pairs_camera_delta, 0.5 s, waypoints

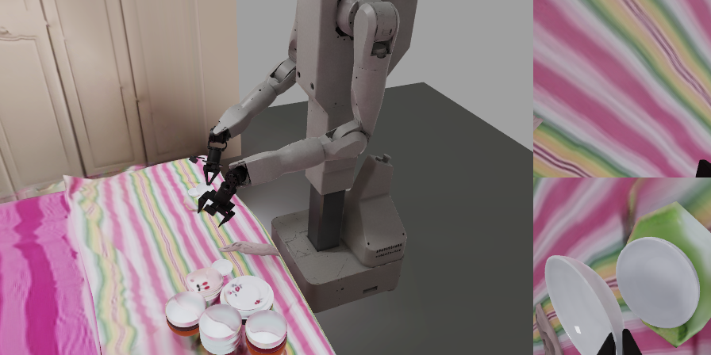R -251 23 2114, -20 98 -8, 18 11 98, 4. L -211 150 1821, -50 75 44, -81 -58 7, 89. Base. Camera 1315, 0 -83 -56

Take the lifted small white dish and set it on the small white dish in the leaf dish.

R: position x=-4 y=-13 z=+15 rotation rx=+0.9 ry=+0.7 rz=-1.4 grip=-3 | L: position x=+1 y=+0 z=+0 rotation rx=+0.4 ry=-0.1 rz=-0.1 grip=+1 | base forward=+0 left=+0 turn_left=+0.0
